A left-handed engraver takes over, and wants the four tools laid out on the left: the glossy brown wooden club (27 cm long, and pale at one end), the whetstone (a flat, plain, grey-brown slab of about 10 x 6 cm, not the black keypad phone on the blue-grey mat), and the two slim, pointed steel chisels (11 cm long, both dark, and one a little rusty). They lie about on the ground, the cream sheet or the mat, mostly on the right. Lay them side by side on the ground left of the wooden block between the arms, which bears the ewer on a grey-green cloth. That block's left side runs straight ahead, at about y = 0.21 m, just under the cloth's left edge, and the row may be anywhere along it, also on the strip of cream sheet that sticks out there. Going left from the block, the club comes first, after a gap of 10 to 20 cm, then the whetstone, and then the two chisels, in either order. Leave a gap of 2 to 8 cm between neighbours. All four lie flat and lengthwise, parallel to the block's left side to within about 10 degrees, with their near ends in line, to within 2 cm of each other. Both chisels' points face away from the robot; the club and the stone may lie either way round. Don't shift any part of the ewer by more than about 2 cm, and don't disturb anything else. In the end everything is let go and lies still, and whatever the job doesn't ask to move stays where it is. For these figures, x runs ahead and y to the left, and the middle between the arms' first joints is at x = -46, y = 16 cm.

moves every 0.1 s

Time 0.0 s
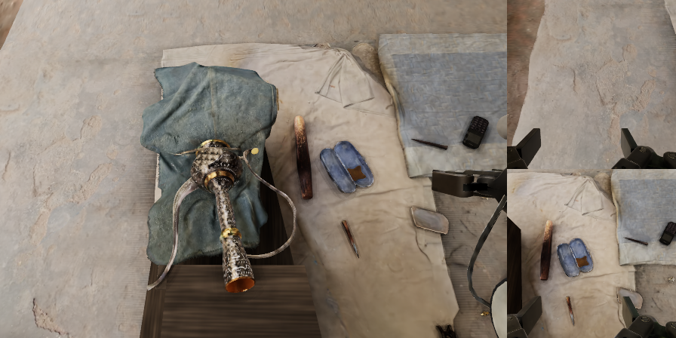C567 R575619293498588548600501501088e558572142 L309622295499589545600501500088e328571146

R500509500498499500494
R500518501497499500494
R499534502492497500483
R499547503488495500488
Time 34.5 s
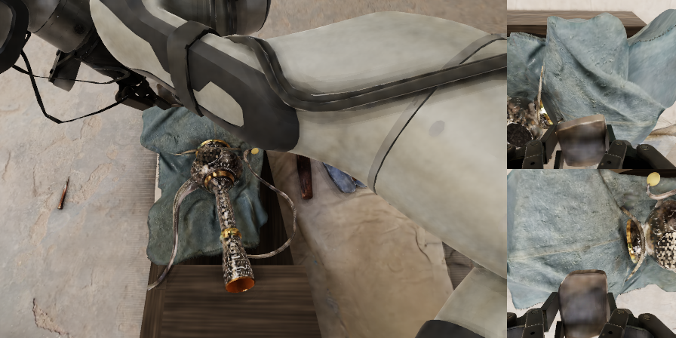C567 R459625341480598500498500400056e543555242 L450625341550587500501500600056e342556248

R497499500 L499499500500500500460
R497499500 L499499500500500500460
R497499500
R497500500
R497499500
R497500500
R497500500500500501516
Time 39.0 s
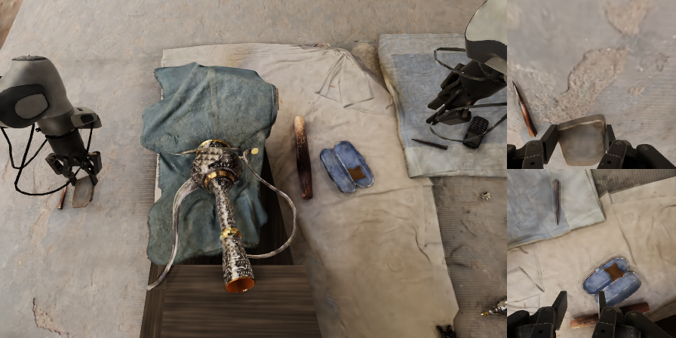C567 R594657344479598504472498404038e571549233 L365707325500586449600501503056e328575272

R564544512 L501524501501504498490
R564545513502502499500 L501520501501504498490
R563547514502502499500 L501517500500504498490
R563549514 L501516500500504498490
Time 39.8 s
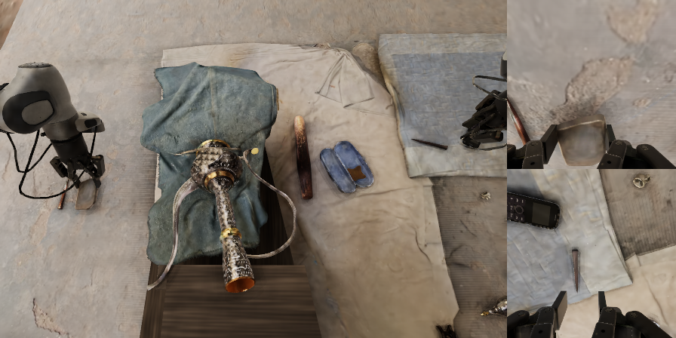C567 R627683347479598506467498406038e583562252 L365712325500586450600501502056e328577273

R521517512 L502511501500503499490
R512508510 L501511500500503499490
R506502508 L501511500500503499490
R503499506 L502510501500503498490
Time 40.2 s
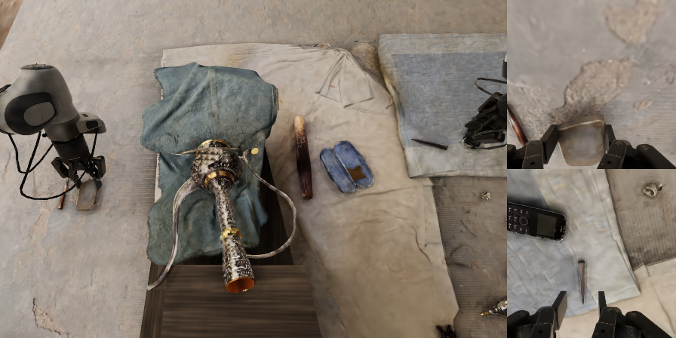C567 R631687349479598506467498406038e586565255 L365713325499586450600501500056e329578274

R502499505 L502507501
R501500504 L501503501
R501501503
R500502502 L499498501
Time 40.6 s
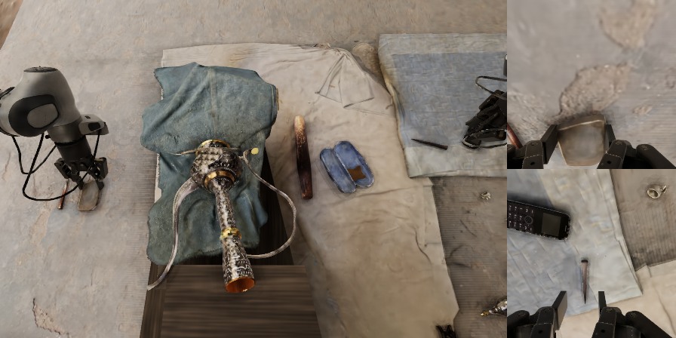C567 R632686350480598506468499405038e586565255 L366715325500586450600500499056e329579275

R500502501 L499498501
R500502501 L499498500
L499498499
L499499498
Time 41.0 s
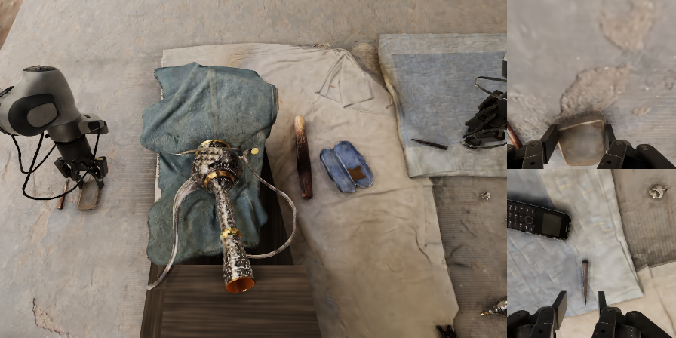C567 R631687350480598506468500405038e586565256 L365715325500587450600499499056e329579275

L499499498
L499499498
L499499498
L499499498
L499499498500500501516
L499499498500500501516
L499499498500500501516
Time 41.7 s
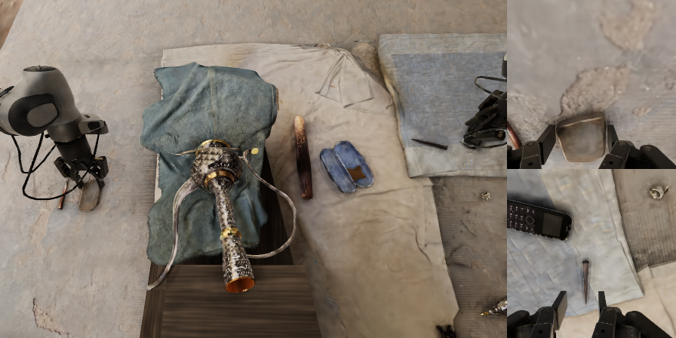C567 R632686350480598507468500405038e586566256 L365715325500587450600500499066e329579275

L500499498500500500511
L500499498
L500499498
L500499498
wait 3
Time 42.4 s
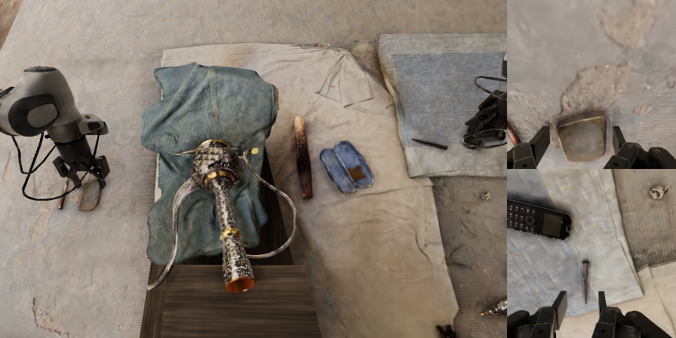C567 R632686350480598507468500405038e586566256 L365715325500586450600500499072e329579275

hold
R498507501 L500494501
R497514502 L500491501
R494527503500501500500 L501483502500500500509
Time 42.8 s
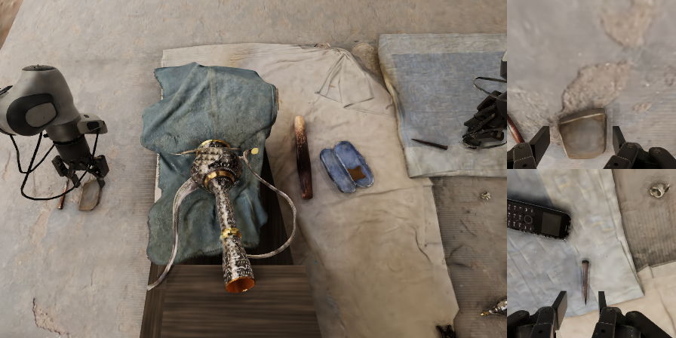C567 R631688350480598506468500405038e586566257 L365714325499587450600500499072e329578274

R493538505500502499500 L501476502499500500509
R491546506 L502468503500499500513
R489550505500502500500 L503462504501499499500
R489544504 L504458505503499499500
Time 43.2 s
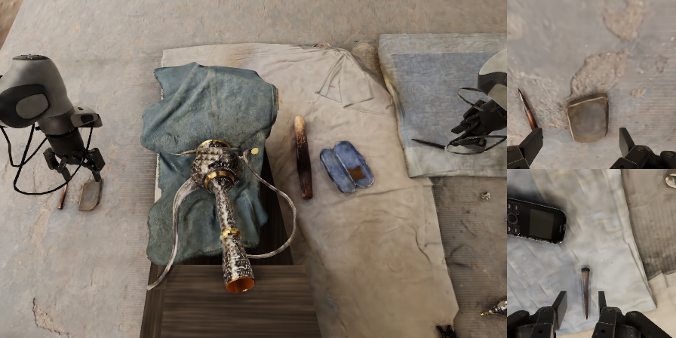C567 R629701352480598506466499406038e586571261 L364705327497587452600502497085e329573270

R491537504 L505456505505498498500
R493526503 L506456503505498497500
R495518504 L506457502505498497500
R496511504 L505461501505498497500
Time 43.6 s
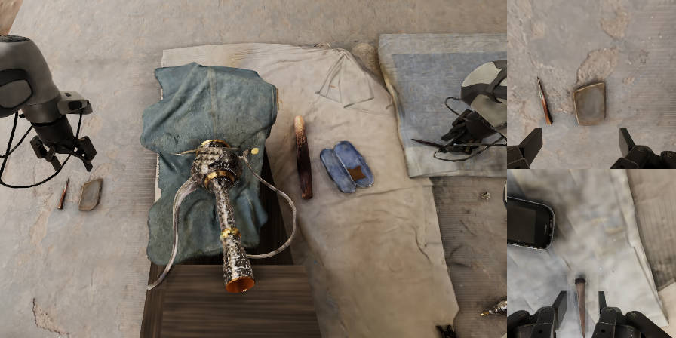C567 R627710352481598506465499406038e587575265 L364692330496591458600503497085e329566264

R496508505 L505465501504498497500
R496506505 L505472500503497496500
R497505505 L505478500501497496500
R497504505 L505487499500498496500
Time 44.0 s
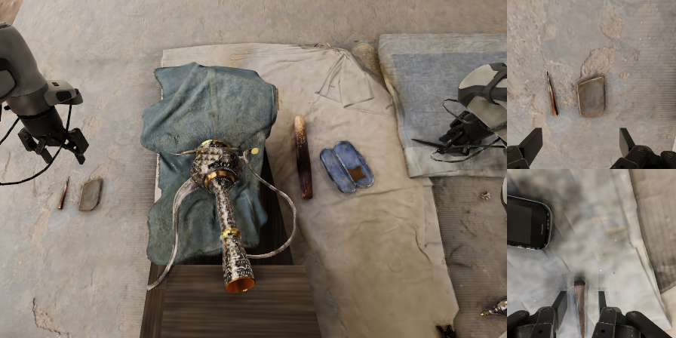C567 R627711352481598506465499406038e587576265 L364684331496593463600503497085e330561258

R497504504 L505494498499498496500
R497503504 L505499498498498496500
R497503504 L506501498498498496500
R498502504 L506500499498498496500
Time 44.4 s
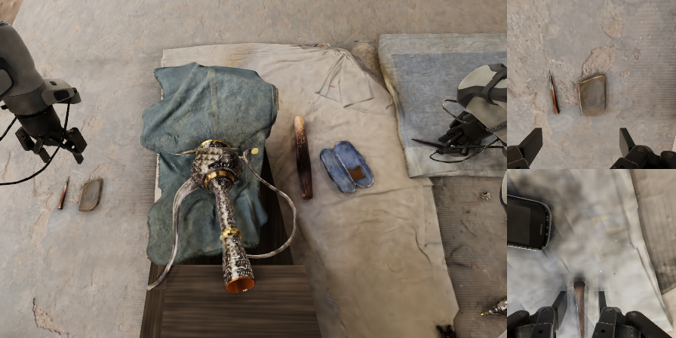C567 R627712352481598506465499406038e587576266 L364682330496593463600503497085e330560257

R498502504 L506500499498498496500
R498501504 L505500500498498496500
R498501504 L503500501499499497500
R498501503 L502501501
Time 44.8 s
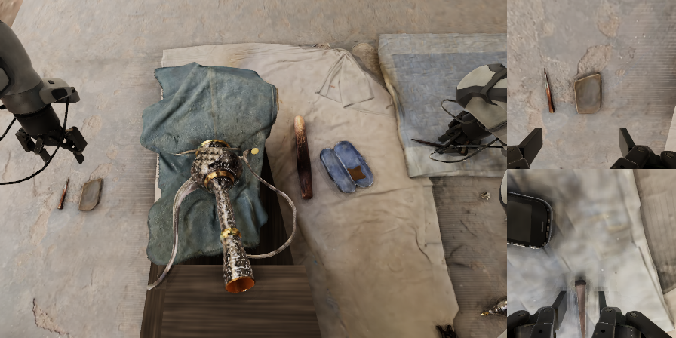C567 R626712353481598506465499406038e587577266 L365682330500593462600500499085e329560257

R499501502 L502501501
L502502501
L502502501
L501502501
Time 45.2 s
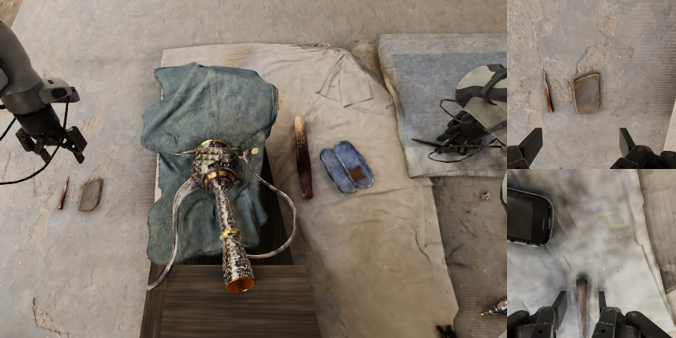C567 R626713353480598507465500406038e588577266 L365682330500592462600500499085e329560257

L501502501
L501502501
L501502501
L501501502
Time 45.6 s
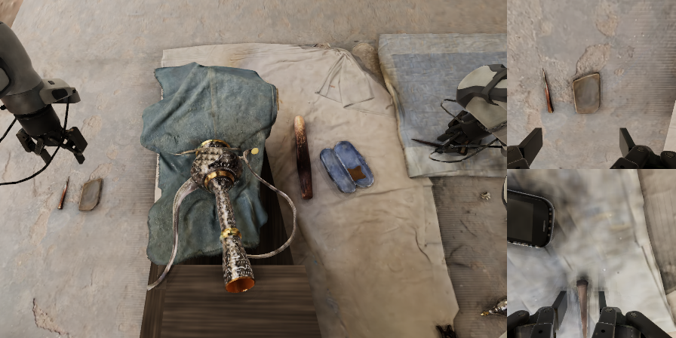C567 R626713353480598507465500406038e588577266 L365682330500592462600500499085e329560257

L501500502
L501500502
L501499502
R500500499500500500462 L501499502
R500500499500500500462 L501500502
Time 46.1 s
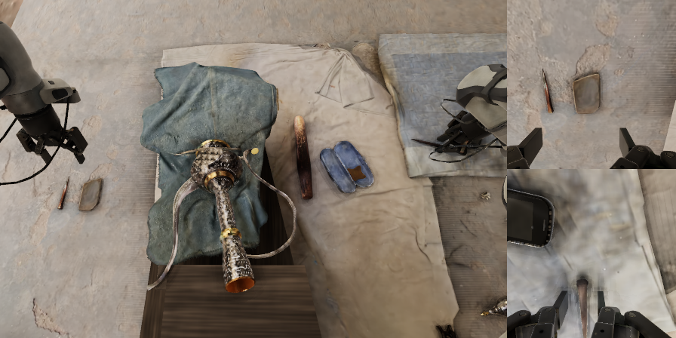C567 R626713353480598507465500406028e588577266 L365682330500592462600499499085e329561258

R500500499500500500464
R500500499500500500481
R500500499500500500490
R500500499500500500490
R500500499500500500490
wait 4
R500495499 L502494501500498501500
R500490499 L504489501500497501500
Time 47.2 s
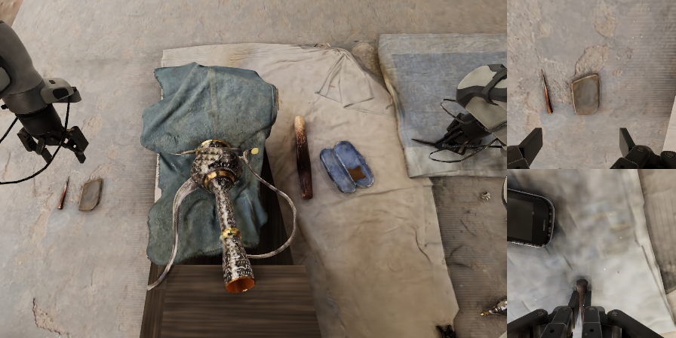C567 R626713353480598507465500406010e588577266 L366682330500592462600499499085e329561258

R498478499 L510479501499493501500
R495466498 L514471499498489501500
R486450496 L519460499497482501500
R476438493498499500490 L521452498497478502500
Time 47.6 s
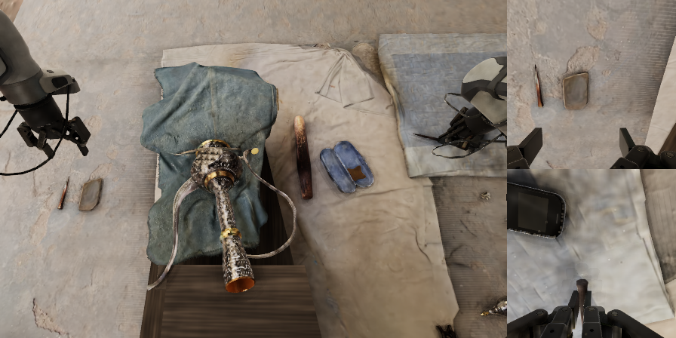C567 R625705355479597509466502406010e586573263 L371676332506592461599498510085e329560257

R459429489498498500490 L522446498497474502495
R447425485497498499490 L523443497498473502495
R437426482496497498490 L523443496498472502488
R433430480496497498490 L522444495497472502493
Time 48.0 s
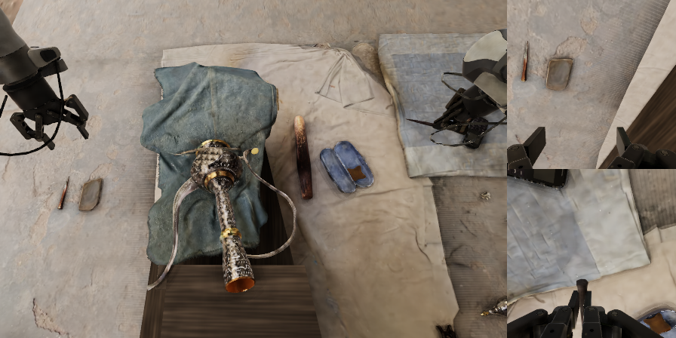C567 R613688356478597510469502405010e580563255 L379663334516591462595497532080e330559255

R431435479496496497490 L522445495497471502486
R431439479496496497490 L523447496497471502492
R430443479496496497490 L523448496497471501486
R429445481497496498490 L524448495497471501493
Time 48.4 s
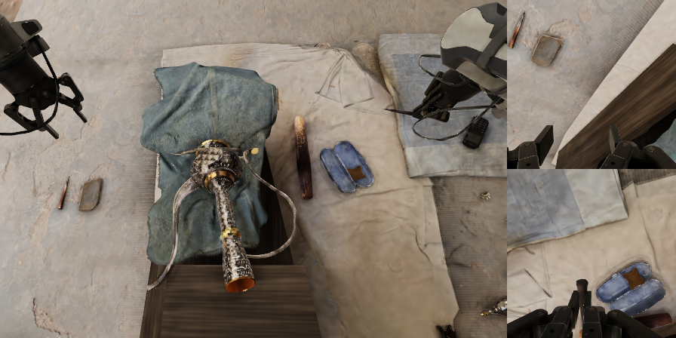C567 R588667353477597507475501403010e571553243 L389646336528590467580497560062e331555250

R428447482497496497490 L524449495496471501486
R429448483497496497490 L524449495497471501492
R428451483498496497490 L525450496497471501487
R428452484498497497490 L526451497497471500493
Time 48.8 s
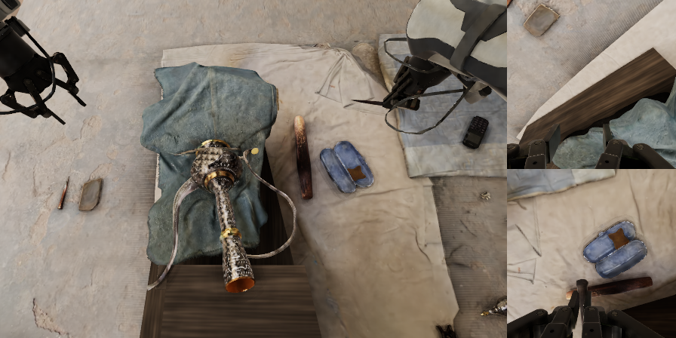C567 R567654351476597506481501402010e566549234 L397633336537589472563499578051e331553245

R428456484498497496490 L528453498498471500494
R428458485498497496490 L529455499498470500500
R428461487498496496490 L531457499498470500500
R428462489498496496490 L533458499499470500500
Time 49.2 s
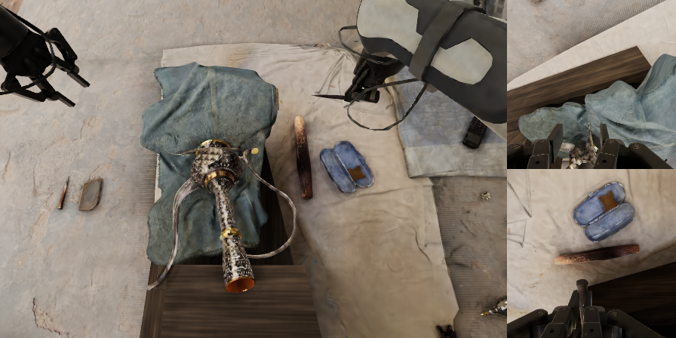C567 R539640347475597504487501401010e561546227 L409618338546587484535499594045e333550239

R427464491498497496490 L536462499499472499500
R426466493498497495490 L539465499499474499500
R425469494498497495490 L543473499498479499500
R425472496498497495490 L546480500498482499500
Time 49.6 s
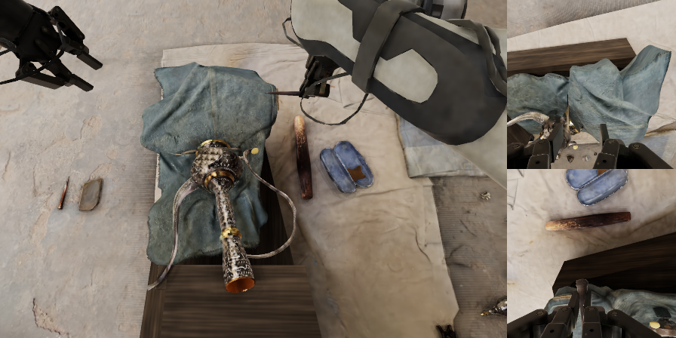C567 R514631344475597502493501400010e557546225 L422608339550586495512499599045e335549236

R424476498499497496490 L548492502499486500500
R423481501499497496490 L550503504499489501500
R422487503499498496490 L548517507499493502500
R420490504498499496490 L547527508499496502500
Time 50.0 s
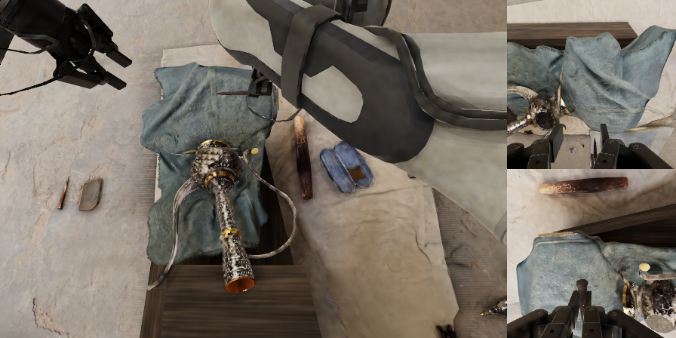C567 R488625340475597501499501400010e552547229 L437608338552586499503499600045e339550238

R425493506498500496490 L541533509499497502500
R431495507498501496490 L535534509500498502500
R447497508499502496490 L527531508500498502500
R459498508499502496490 L521527506500497502500
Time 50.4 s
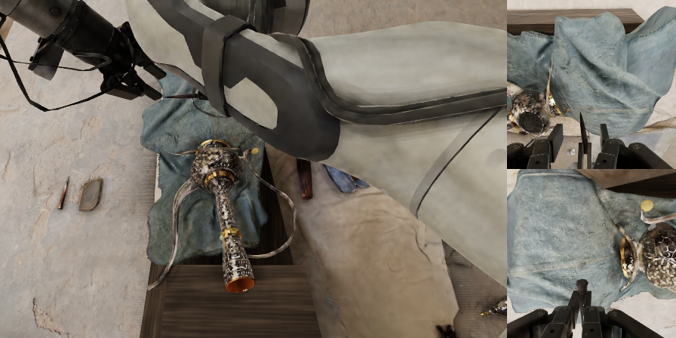C567 R466624339475597500501500400010e547551236 L449618340552585498503500600045e343555245

R478499508500503495490 L514521505500497503500
R492498508500503495490 L510516504501497503500
R501497507500503496490 L507511503501498503500
R505496505500503496490 L505508503501498502500
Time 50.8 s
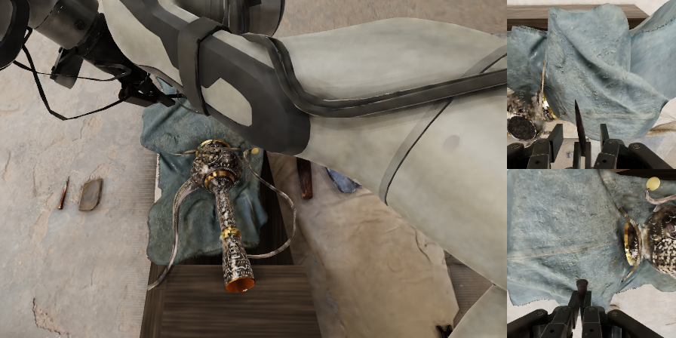C567 R460624340476597499501500400010e544553239 L452624340552586498503501600045e345557247

R506497504500503496490 L502504503501498502500
R506497504500503496490 L500502504501498502500
R504498503500503497490 L499501503501498502500
R502499503 L499501503501498502500
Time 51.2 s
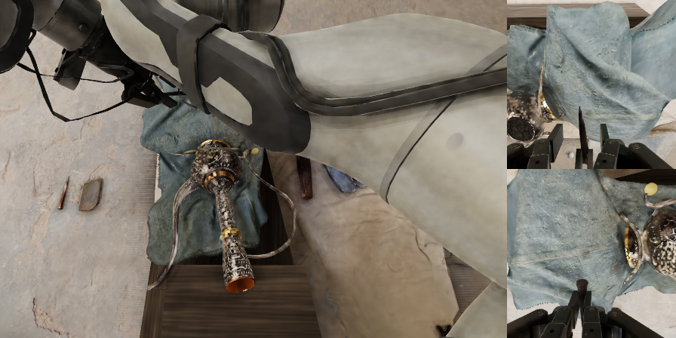C567 R462623340478598500499500400010e544553239 L453624340552586498503501600045e345557248

L499501503501498502500
L499501503501498502500
R498501499 L499500502
R498500499
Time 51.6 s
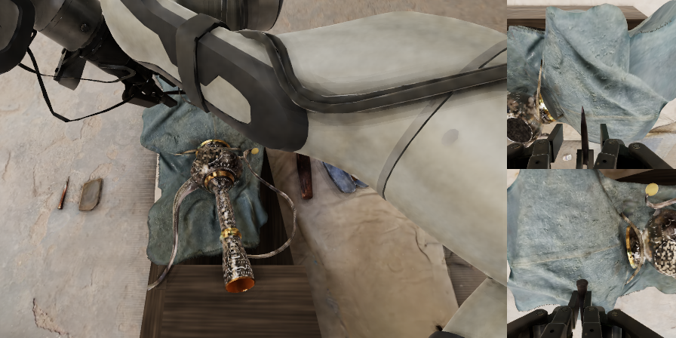C567 R462623341479598500498500400010e544553240 L453624341551586499502500600045e345557248

hold
hold
hold
hold
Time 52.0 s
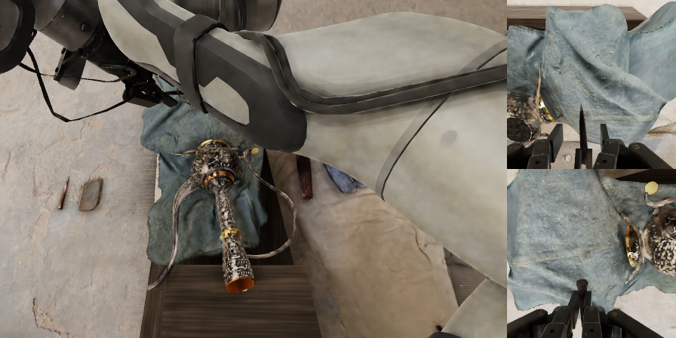C567 R462623341479598500498500400010e544553240 L453624341550587500501500600045e345557248

hold
hold
hold
hold
hold
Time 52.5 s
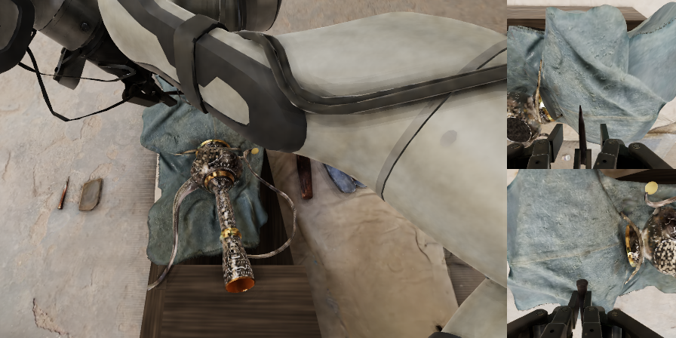C567 R462623341479598500498500400010e544553240 L453624341550586499501500600045e345557248

L500500500500500500460
L500500500500500500460
L500500500500500500460
L500500500500500500473
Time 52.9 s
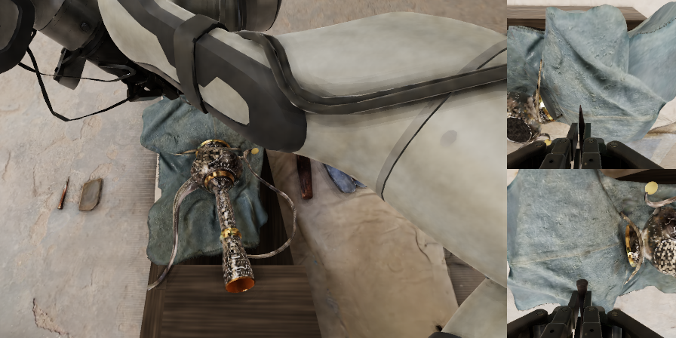C567 R462623341479598500498500400010e544553240 L453624341550586500501500600009e345557248

L500500500500500500490
L500500500500500500494
L500500500500500500494
L500501500500500500494
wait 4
R501500500500500500515
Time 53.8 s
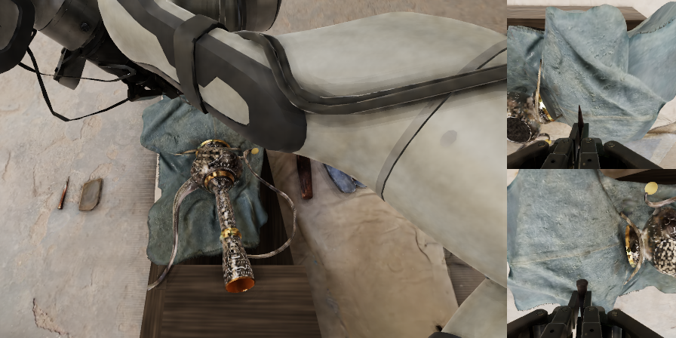C567 R462623341479598500498500400010e544553240 L453624341550586500501500600006e345557248

R501500500500500500515
R501500500500500500515
hold
hold
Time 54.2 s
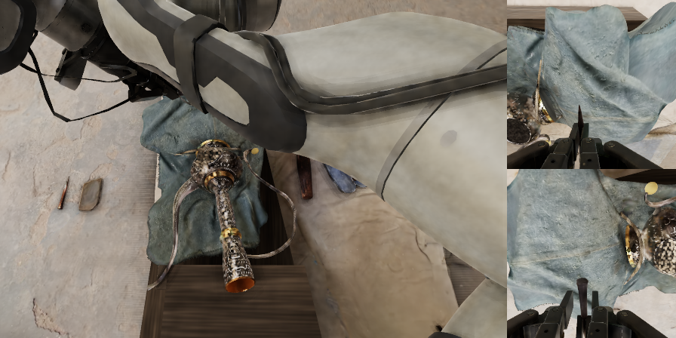C567 R462623341479598500498500400024e544553240 L453625341550586499501500600006e345557248

L500498500
L500498500
L500498500
L500498500
L500498499
hold
R504495499 L495499499
R508490499 L490499499
R517481498500497499500 L478498499
R525474498500495499500 L466498499
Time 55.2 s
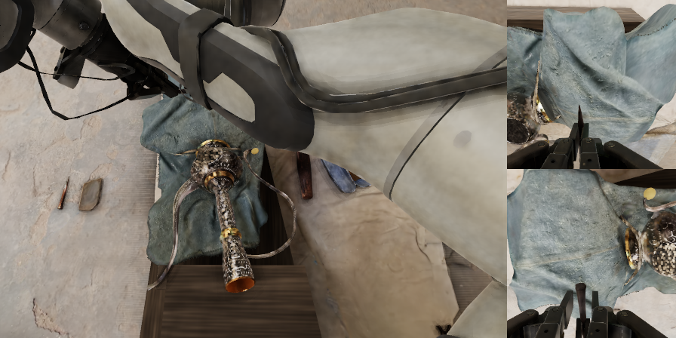C567 R464621341479598500498500400024e545553239 L451625342550586500500500600006e344557248

R538471498500490499500 L448498496500504501494
R547471499500486498500 L435499492499506500494
R554478499500481498511 L420500487499512500494
R556484499500477498511 L411501484499516500494
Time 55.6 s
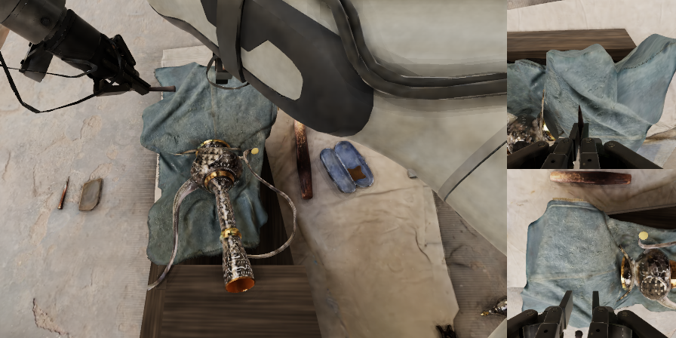C567 R479613342483599499512501401030e548551236 L434625344549587497507499600006e339554245

R556494499501474498521 L406503481499522499494
R555500499501472497511 L407504479499527499494
R555508498501471497520 L410506478499530498494
R555513497502471497510 L414507478499532497494
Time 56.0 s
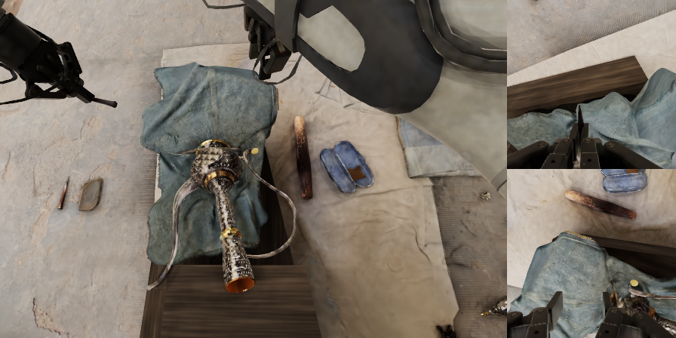C567 R497612344487599496538502408052e552550235 L405627340544588484533501594006e332551241

R555520498502470496520 L418513479499533496494
R555525497503470496511 L419519480499533497494
R550532498504470496516 L421528481499534498494
R546538500505470497506 L423537482499534499494
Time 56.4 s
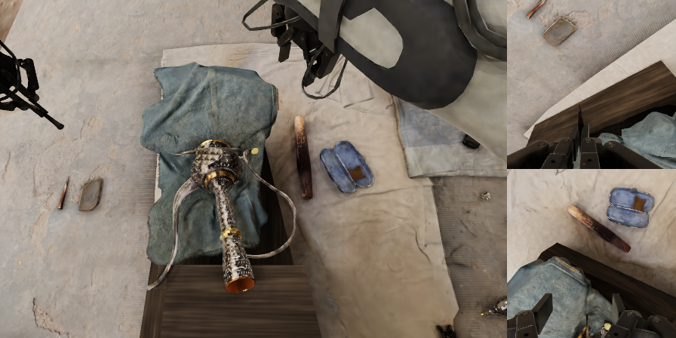C567 R511618345491599495561501421068e555549234 L382631336539587471559500581006e328551242

R540545501506470497505 L429547484499534498494
R535550501506470497500 L433554485498535498494
R529554501506470497500 L438561484498535498494
R525556501506470498500 L442565484497535498494
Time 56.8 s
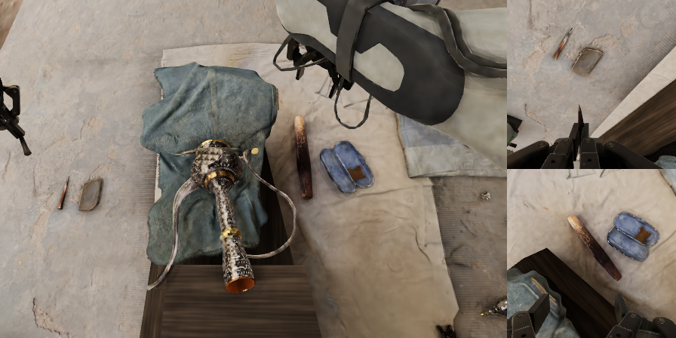C567 R523632348495600497582502442074e556548233 L360645332526588460583501556006e325553246

R521557502506470498500 L447569484497535498494
R518558503506470499500 L450571486498535498494
R514559505506470499500 L454575488499532497494
R512561507506470499500 L457577488499530497494
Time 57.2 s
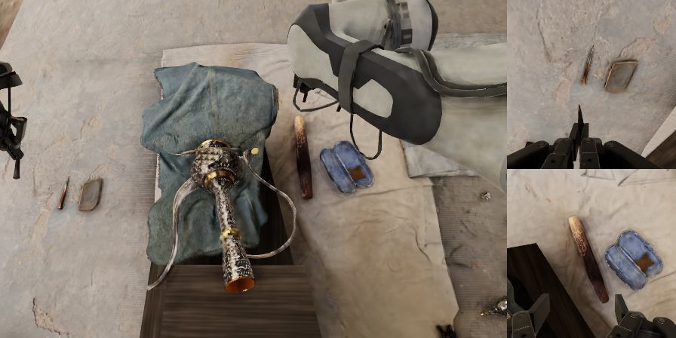C567 R529649348496600501595504469074e557548234 L344667329510587452597502525006e323557253

R509563508506472500500 L462580487499524497494
R507564509505475500500 L465581487498520498494
R505559509504480500500 L472576488498514498494
R503554508503484500500 L478570490498510498494
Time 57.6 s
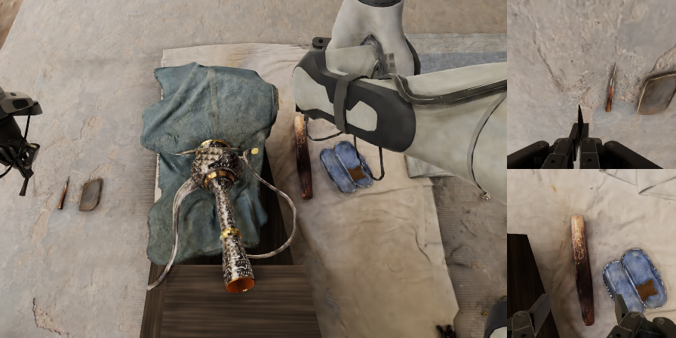C567 R531669350495600505600505496074e558551240 L333693326500587451600502503006e322564262

R502544508503489500500 L485558492499506498494
R501535507502493500500 L489547493499504498494
R501522506502495500500 L493534494499503498494
R500511505502496500500 L494525494499503498494
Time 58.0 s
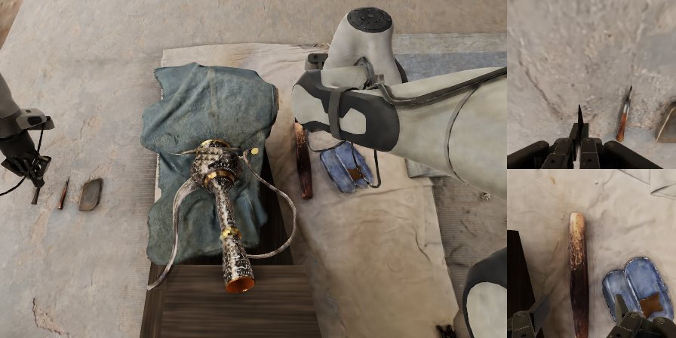C567 R531679351494600505600506502074e557554245 L330708325500587450600501501006e320570268

R501504504502497500500 L495518495499503499494
R501502503 L495513496
R501502503 L496510496
R501502503 L496509496
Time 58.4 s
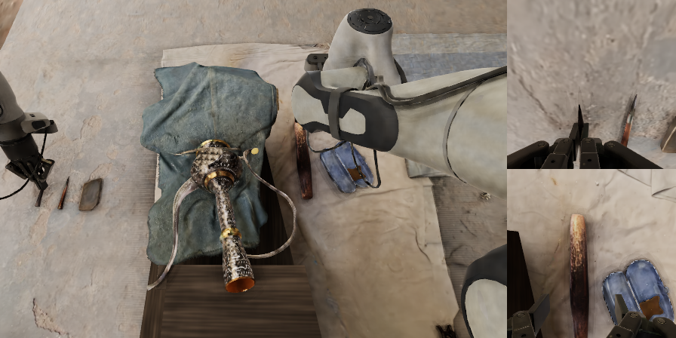C567 R531679352494600506600506503074e557554246 L330712325500587450600501501006e320572269

R501502502 L496507497
R501502501 L496507497
R500502500 L496506497
R500502500 L497505497
